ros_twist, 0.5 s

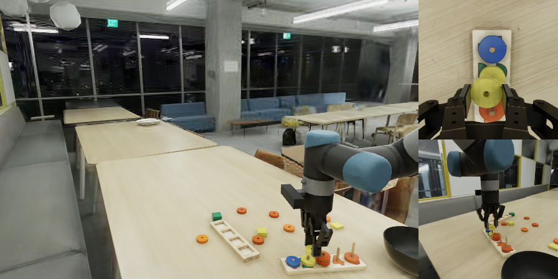R 454 -65 70, 0 0 -100, 77 -64 0, 34. Camera 188 569 509, 70 -68 -23, -70 -71 -1

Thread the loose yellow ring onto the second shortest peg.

twist: {linear: {x: 0.002, y: 0.000, z: -0.002}, angular: {x: 0.00, y: 0.00, z: 0.00}}
gripper: {position: 0.000}
